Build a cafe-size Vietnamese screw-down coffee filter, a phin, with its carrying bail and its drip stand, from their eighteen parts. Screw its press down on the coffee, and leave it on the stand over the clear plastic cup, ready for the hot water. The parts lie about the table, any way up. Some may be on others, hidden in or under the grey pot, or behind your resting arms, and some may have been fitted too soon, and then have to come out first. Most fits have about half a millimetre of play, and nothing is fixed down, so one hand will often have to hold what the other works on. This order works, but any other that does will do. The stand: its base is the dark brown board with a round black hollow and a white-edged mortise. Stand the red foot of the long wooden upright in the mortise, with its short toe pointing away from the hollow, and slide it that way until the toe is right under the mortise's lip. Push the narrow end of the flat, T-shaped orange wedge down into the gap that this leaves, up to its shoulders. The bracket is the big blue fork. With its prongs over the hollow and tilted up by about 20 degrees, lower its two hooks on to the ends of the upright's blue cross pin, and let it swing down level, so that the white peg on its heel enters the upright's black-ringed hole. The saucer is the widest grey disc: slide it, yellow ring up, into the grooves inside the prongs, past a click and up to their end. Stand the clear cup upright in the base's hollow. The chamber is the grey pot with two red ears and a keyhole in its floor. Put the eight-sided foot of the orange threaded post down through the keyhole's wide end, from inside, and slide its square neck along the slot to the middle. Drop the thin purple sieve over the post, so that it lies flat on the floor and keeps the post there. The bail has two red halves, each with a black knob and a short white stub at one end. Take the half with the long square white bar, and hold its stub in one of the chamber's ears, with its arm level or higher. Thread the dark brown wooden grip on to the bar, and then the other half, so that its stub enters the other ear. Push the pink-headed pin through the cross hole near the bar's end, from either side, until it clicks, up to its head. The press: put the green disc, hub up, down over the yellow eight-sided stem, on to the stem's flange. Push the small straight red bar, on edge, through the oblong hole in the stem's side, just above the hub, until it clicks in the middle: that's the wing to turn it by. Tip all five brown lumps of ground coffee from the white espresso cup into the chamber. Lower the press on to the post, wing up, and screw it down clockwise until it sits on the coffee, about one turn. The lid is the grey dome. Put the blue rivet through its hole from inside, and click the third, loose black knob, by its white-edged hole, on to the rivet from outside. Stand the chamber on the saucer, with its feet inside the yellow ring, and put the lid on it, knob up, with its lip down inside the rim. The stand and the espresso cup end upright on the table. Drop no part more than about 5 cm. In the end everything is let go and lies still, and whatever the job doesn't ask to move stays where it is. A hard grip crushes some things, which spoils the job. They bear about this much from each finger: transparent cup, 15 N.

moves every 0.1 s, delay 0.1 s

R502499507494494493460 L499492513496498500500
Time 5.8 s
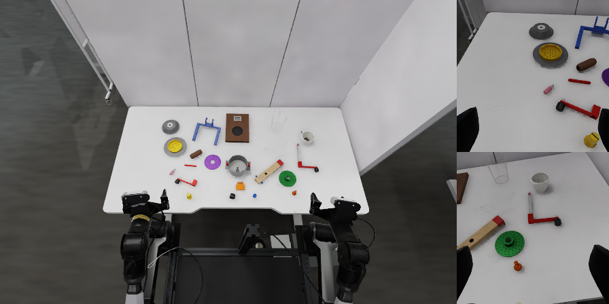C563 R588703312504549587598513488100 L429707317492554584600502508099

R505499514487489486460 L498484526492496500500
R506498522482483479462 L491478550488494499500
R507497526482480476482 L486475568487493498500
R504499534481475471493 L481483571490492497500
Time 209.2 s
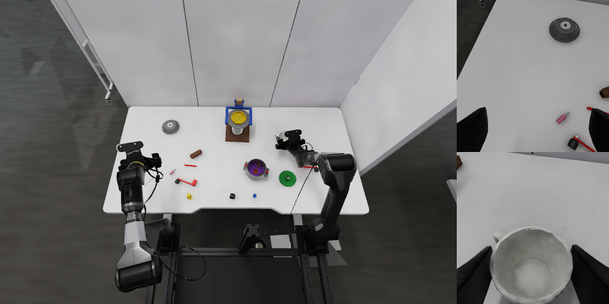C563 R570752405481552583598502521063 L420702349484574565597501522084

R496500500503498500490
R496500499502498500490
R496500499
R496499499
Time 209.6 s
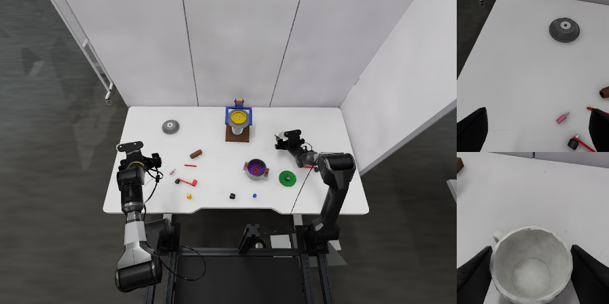C563 R570752405481551584598502522063 L420702349484574565597501522084

R497499499
R497500499
R498500498
R499500499
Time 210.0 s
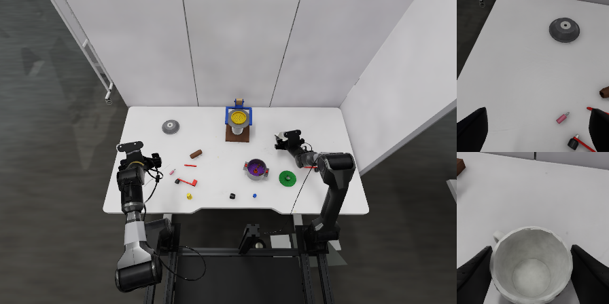C563 R569752405480550584597502523063 L420702349484574565597501522084

hold
R500500499500500500514
R500500499500500500513
R500500500500500500511
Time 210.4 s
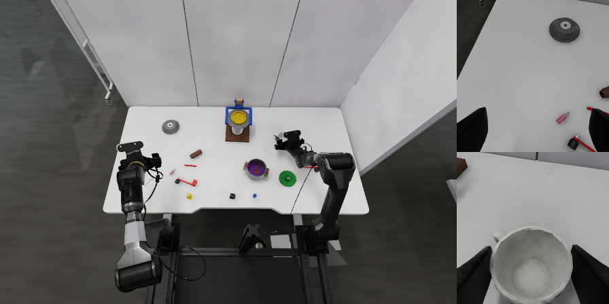C563 R569753405479550584597501523074 L420702349484574565597501522084

R500498501
R500498501
R500498501
R500498501
R500498501
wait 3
R503493490 L509514501496494490460
R506488480 L518528501493489479460
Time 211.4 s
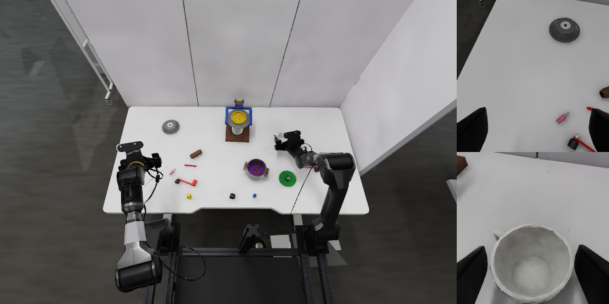C563 R569753404479551584597501523074 L421702349485574565597500523071

R512480471500501500500 L528544499488480469466
R518473469500503499500 L535556494484476463485
R532461471498508498500 L541561487479470460495
R545455473495513496500 L543562482476466460500
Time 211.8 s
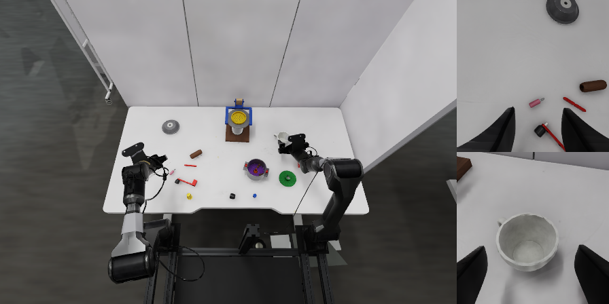C563 R574744395482550584598500521074 L430716349499586552583472548038

R553452471493517496500 L544559476472462464500
R555452468492518497500 L544556471470461467500
R552455460490519500500 L542552465468460473500
R548456453490519501500 L540548461467460477500
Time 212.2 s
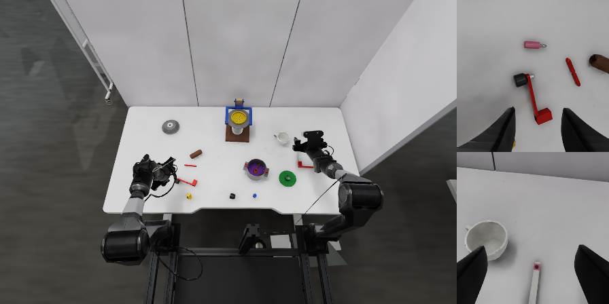C563 R591727386500556583600496503074 L443734342516595527543469585038

R541457446490518503500 L534541461468464483500
R535457442491518505500 L528534463471468487500
R525460438491516507500 L521528472479478492500
R518464436492514507500 L515525480486486495500
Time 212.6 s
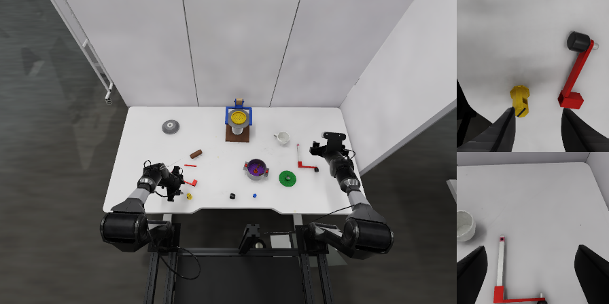C563 R604712368514564576599499483074 L451746332525597505505494600038

R509473444493510507500 L509517488492494498500
R503479452495508506500 L505510494496497499500
R498484459496505506500 L503505495
R497486461496505505500 L502504494
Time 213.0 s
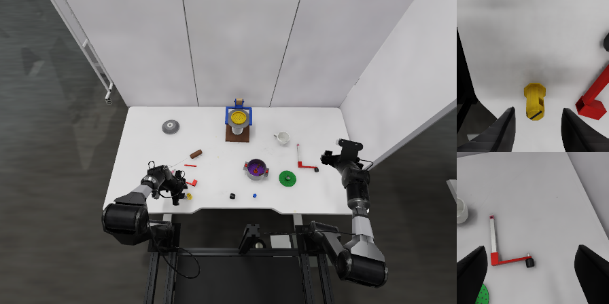C563 R606704351518569570596503472074 L453749331526597502500498600038

R496490474497503504500 L502503494
R497494486499501503500 L502503494
R498497495 L501503495
R498497499 L501502496
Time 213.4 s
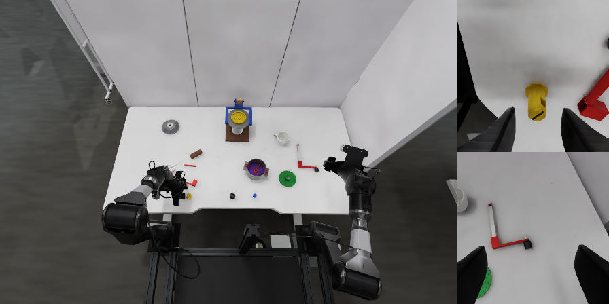C563 R606702345518571568595505470074 L453750330526596500500500600038

R498497499 L500501498
R498497499
R498497499
R499498500
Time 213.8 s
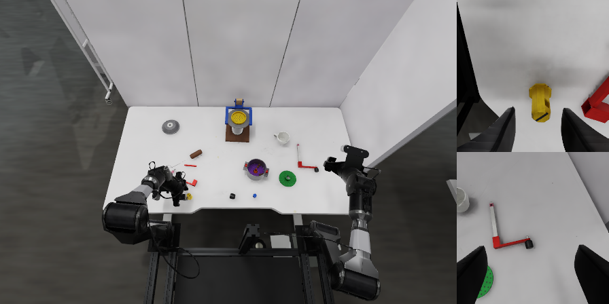C563 R605702345517571568595506470074 L453750329526596500500500600038

hold
hold
hold
hold
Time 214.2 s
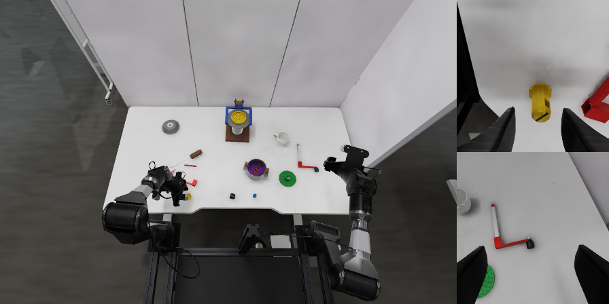C563 R605701345517571568595506470074 L453750329526596500500500600038

L503509502
L505518503
L507524503
L507524502
L505515502
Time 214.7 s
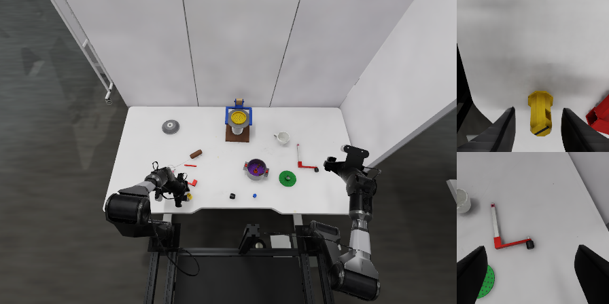C563 R605701345517571568595506470074 L455757329526596499499502600038

L503507501
L501502500
hold
hold
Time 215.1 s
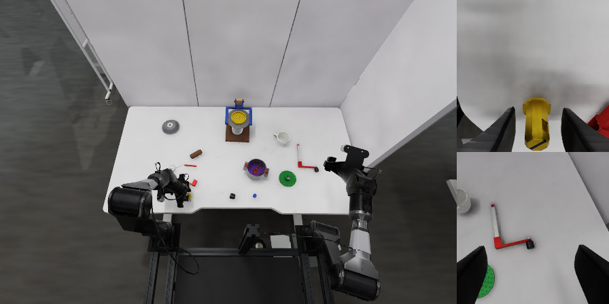C563 R605701345517571568595506470074 L455758330526596500498500600038

L501500499500502500463
L501500499500501500463
L500500499500501500478
L500500500500500500484
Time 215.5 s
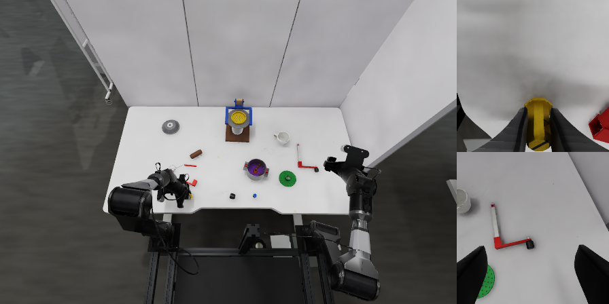C563 R605701345517571568595506470074 L456758330526596500499500600018

L500500500500500500484
L500500500500500500484
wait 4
L500488500
L500475500
L511465513500505501490
L522461526500511502490
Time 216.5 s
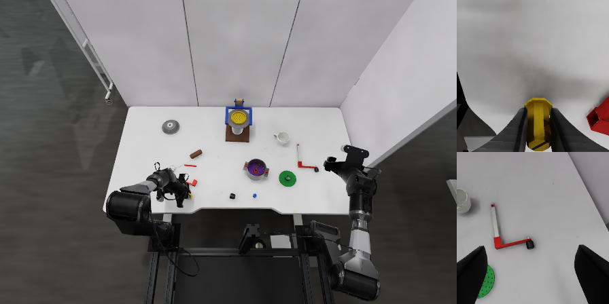C563 R605701345517571568595506470074 L457753331527596499501500600018

L539468537501516501490
L550478541500518501490
L560490537499519501490
L565497533499520501490
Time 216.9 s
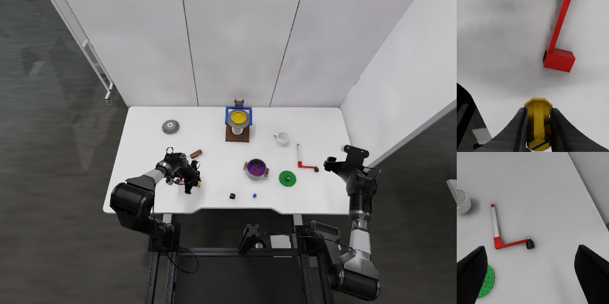C563 R605701345517571568595506470074 L472746343525597495521499598018

L569503524500519500490
L570507518500519500490
L565510510500516500490
L559512505500514500490
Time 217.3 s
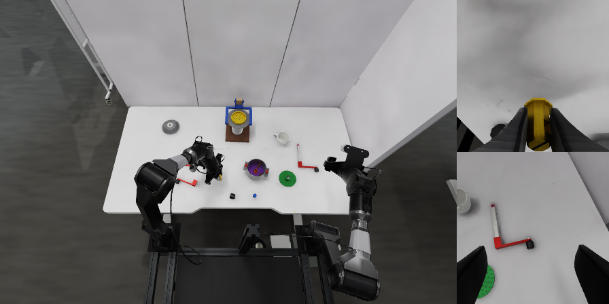C563 R605701345517571568595506470074 L496750350524597490542499591018

L544514502500510500490
L532516500500508500490
L517515501500504500490
L509514503
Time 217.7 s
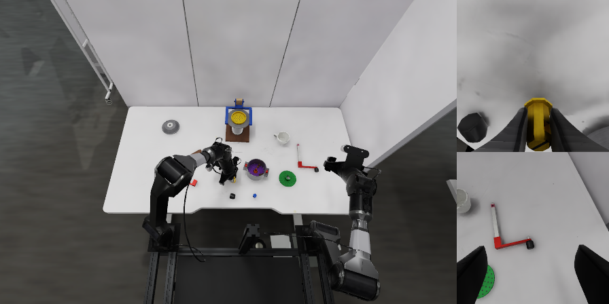C563 R605701345517571568595506470074 L507757348521597485551502586018

L505507505
L504501506
L503499505
L502499504
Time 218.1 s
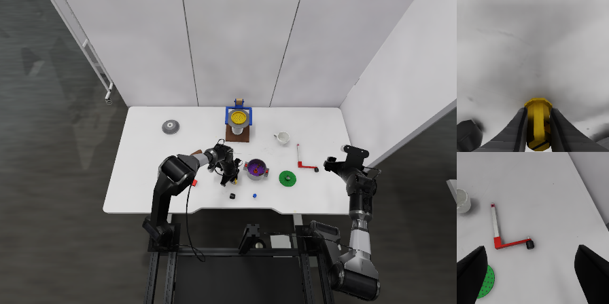C563 R605701345517571568595506470074 L508758348522596485552502586018

L502499503
L502499504
L502499503
L502499503
L501499502
L501500502
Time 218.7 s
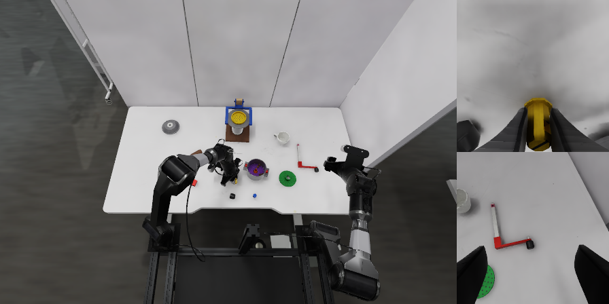C563 R605701345517571568595506470074 L508758349522596486551501586018

hold
L500500501500500500516
L500500500500500500516
L500500500500500500513
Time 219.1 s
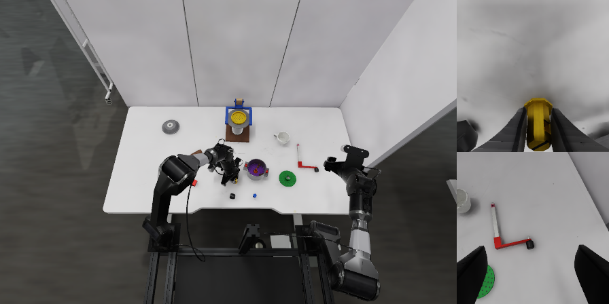C563 R605701345517571568595506470074 L508759349522596486551500586031

hold
hold
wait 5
R491514508495495500470 L496486502
R482527516491490501470 L492474504
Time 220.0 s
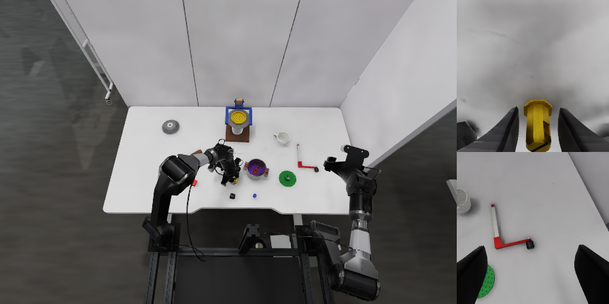C563 R605701345516571569595506471062 L508758349523596486551500586032

R467545521486484501483 L478461514505502499500
R460561523481480500500 L464455521510506498500
R453570517478478499500 L449453528516510499500
R451572510478477498500 L439455528519513500500
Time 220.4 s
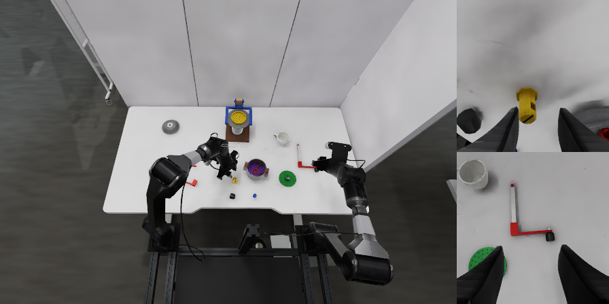C563 R593717352502583556599505490045 L501744357527596496554488583032

R451571501479477496500 L432458523521514503500
R453570494480478495500 L428459519522515505500
R460562489483480495500 L425461513523515508500
R467555486485483495500 L425462509523515510500
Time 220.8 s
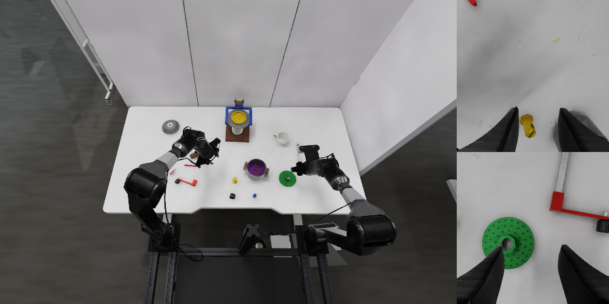C563 R577739352493594534599502514045 L479729365527595516565470570032

R479543489490488496500 L424464501523515514500
R488534493494493497500 L423464497524515516500
R495522496497496498500 L423466490524515520500
R498513497499498498500 L424467485524515523500
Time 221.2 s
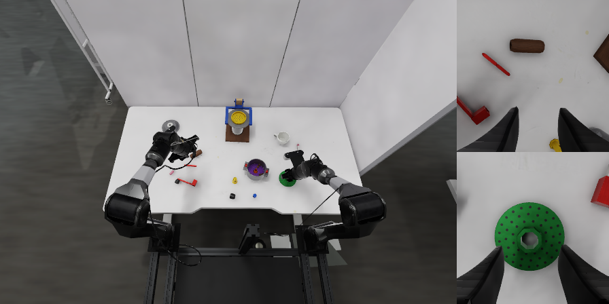C563 R571750351492596526597502523045 L455716365519591537579464549032

R500508496 L427470478522513528500
R500506495 L430472473520512530500
R501506494 L442478473515510529500
R501506494 L452483475511508526500
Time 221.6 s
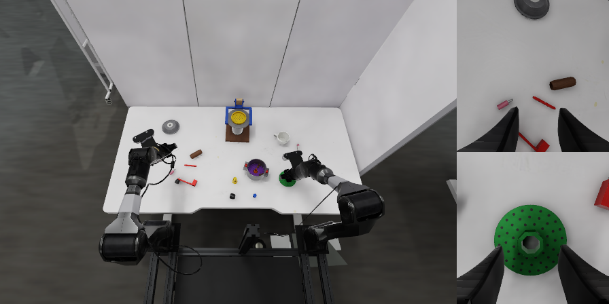C563 R571751351493596527597501524045 L432706357500583556593479531032

R501505496 L462487476508506524500
R500503498 L465489476507506523500
L477493484505504516500
L488496492503502509500
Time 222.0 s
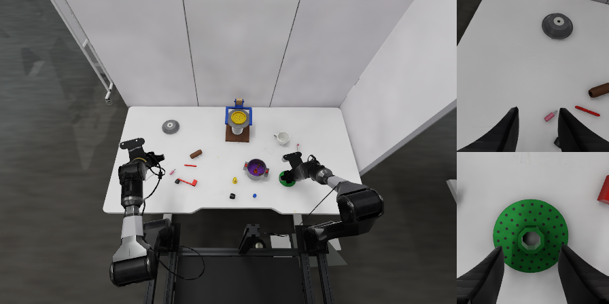C563 R571752350493596525597500525045 L421703350485576564597500523032

L497499499501501503500
L498500500
hold
hold
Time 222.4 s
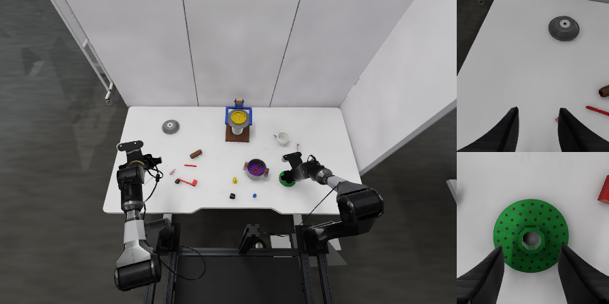C563 R571752350493596525597500525045 L421702349485575564598501522032

hold
hold
hold
hold
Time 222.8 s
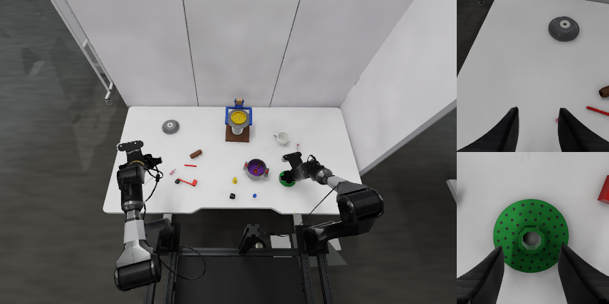C563 R571752350493596525597500525045 L421703350485575565598501522032

hold
R500502501500497500500
R500504503500494500500
R500506504500491500500
R499506505500490501500
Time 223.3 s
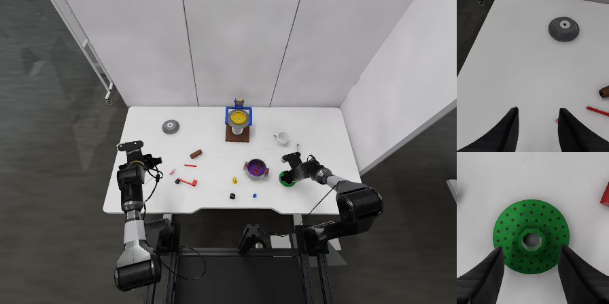C563 R571753350493597525595499531045 L420702350485575565598501522032

R499508506500491501500
R499509507500492501500
R498513508501495501500
R497516508
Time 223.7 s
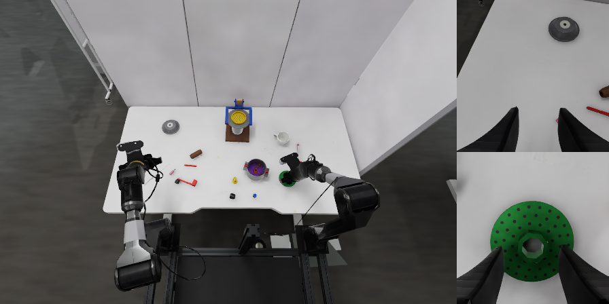C563 R571757351490597522591500541045 L420702350485575565598501522032

R497511507
R499505504
hold
hold
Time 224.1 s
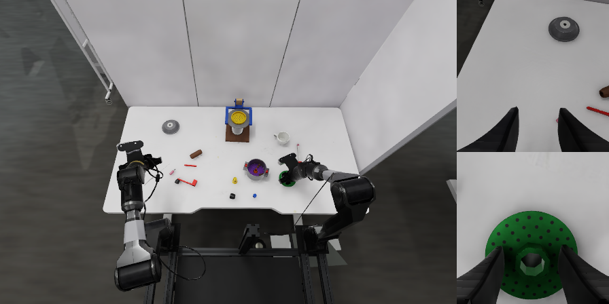C563 R570760352490597524591500542045 L420702350485575565598501522032

R500500500500501501460
R500500500500501501460
R500500500500501501469
R500500500499501500472
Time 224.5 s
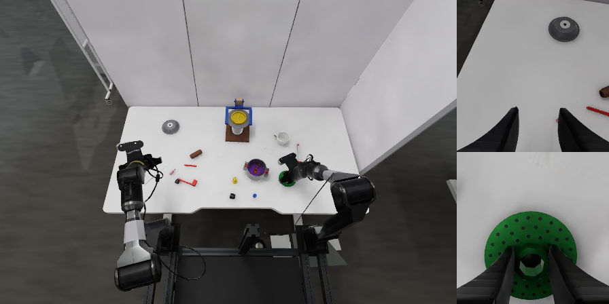C563 R570760352489597524591500541028 L420702350485575565598501522032

R500500500499501500472
R500500500500501500472
hold
hold
hold
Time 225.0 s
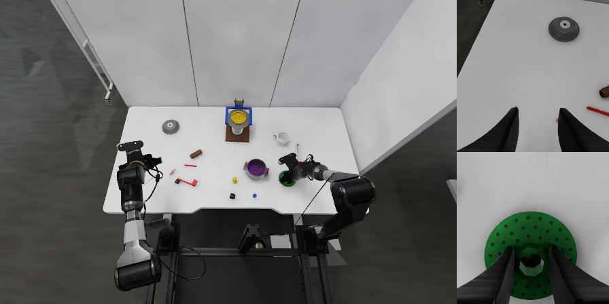C563 R570760352489596524591500541028 L420702350485575565598501522032

hold
R499487500
R499473500
R486455501504491501490
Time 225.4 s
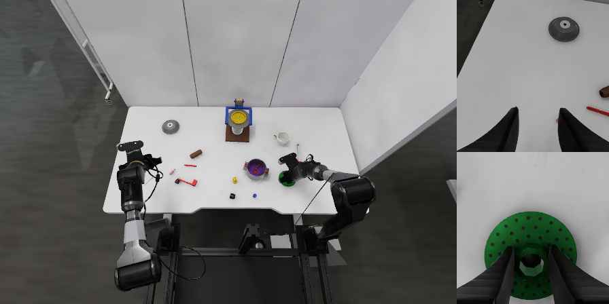C563 R570758352489597523592501539028 L420702350485575565598501522032

R473441505509482501490
R456436504515471502490
R445435500518465503490
R436442492517460503490
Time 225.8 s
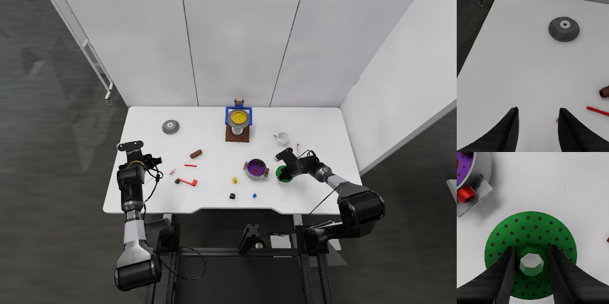C563 R559741352482594529579496561028 L420702350485575565598501522032

R431447486516457503490
R428466477510454501490
R426483471506452498490
R430506466499454495490
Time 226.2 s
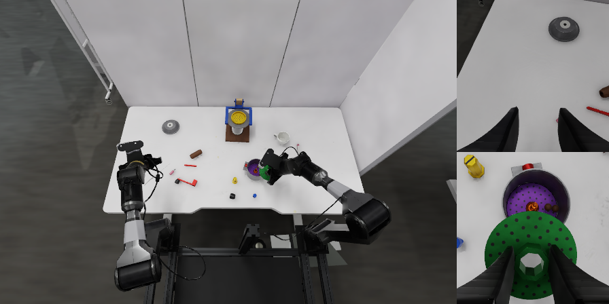C563 R537730346467590527541488591028 L420702350485575565598501522032

R435525464495457491490
R445535464492462490490
R453536465492465491490
R463529477494473494490
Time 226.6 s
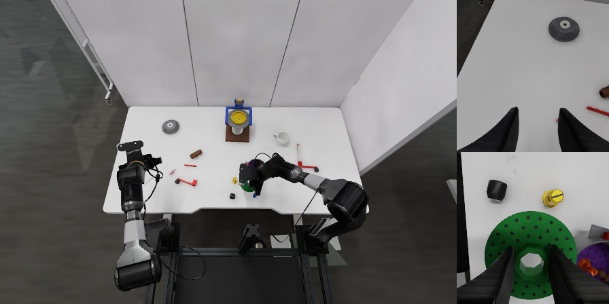C563 R519742335471595504496495600028 L420702350485575565598501522032

R469521488496479496490
R479510503498488498490
R486502512499493500490
R492496510500497501490
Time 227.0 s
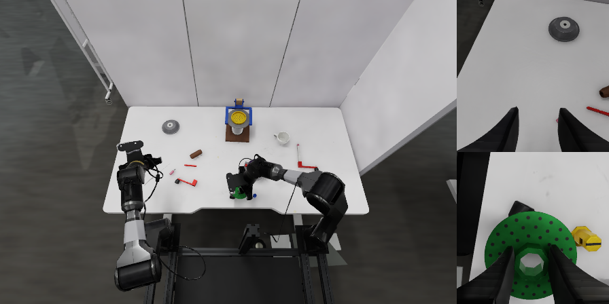C563 R511749334475597495479500598028 L420702350485575565598501522032

R495494506
R496494502
R497495501
R497495501
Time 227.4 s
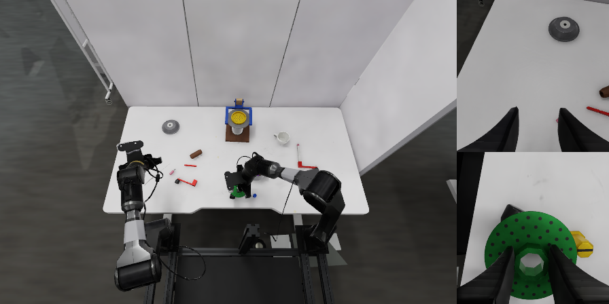C563 R511749335475597495479500598028 L420702350485575565598501522032

R497495501
R498495501
R498496501
R499497501
R499498501
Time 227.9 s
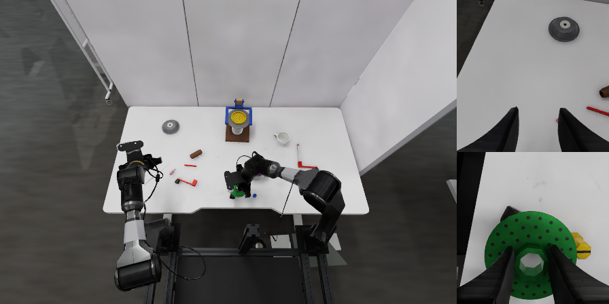C563 R510748335474597495478500598028 L420702350485575565598501522032

hold
hold
R498500508500497501490
R495500517500494501490
R494501523500491500490
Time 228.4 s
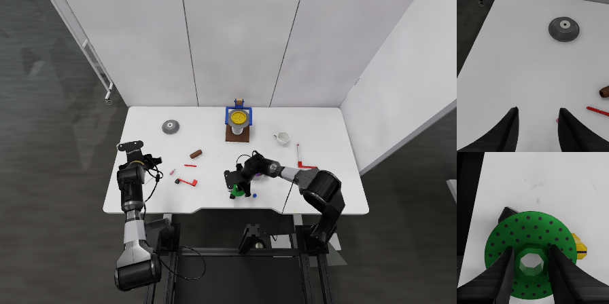C563 R509747338473596494476499597028 L420702350485575565598501522032

R494503525500491500490
R495506523499491499490
R496509521499491499490
R498508513499494499490
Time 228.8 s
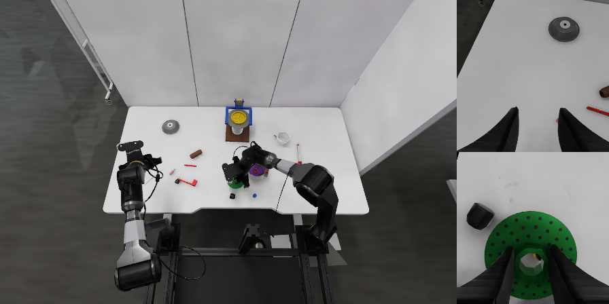C563 R507748346473596492466498594028 L420702350485575565598501522032

R500506505499497499490
R500504500
R500503499
R500503499
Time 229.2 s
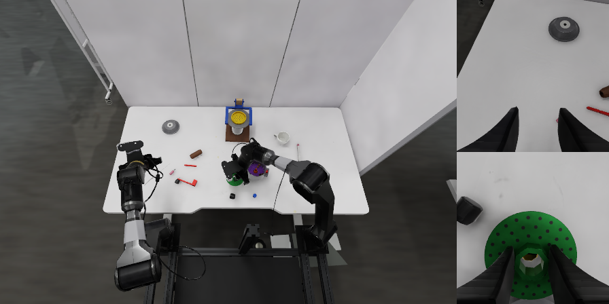C563 R507749348474596491464499593028 L420702350485575565598501522032

R500503499
R500503499
R500502499
hold
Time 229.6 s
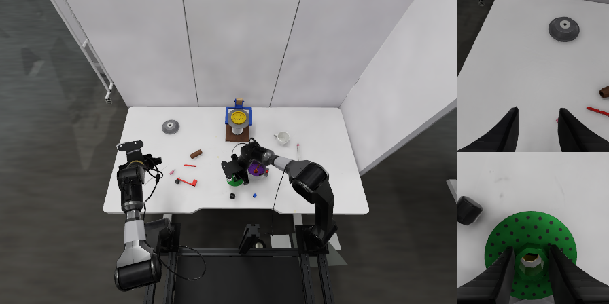C563 R507749348474596491464499593028 L420702350485575565598501522032

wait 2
R500501499
R500503498500499500490
R500504498
R500504498
R500507499
R501509499
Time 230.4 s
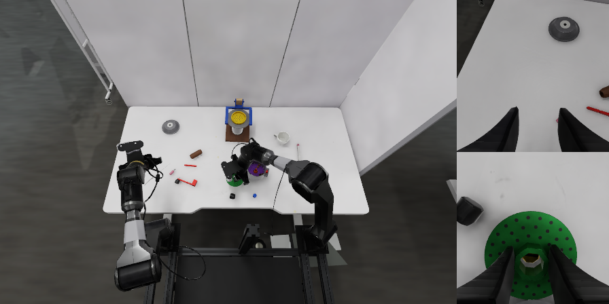C563 R507750347474596490463500593028 L420702350485575565598501522032

R501509499
R501510499
R501510500
R501512500
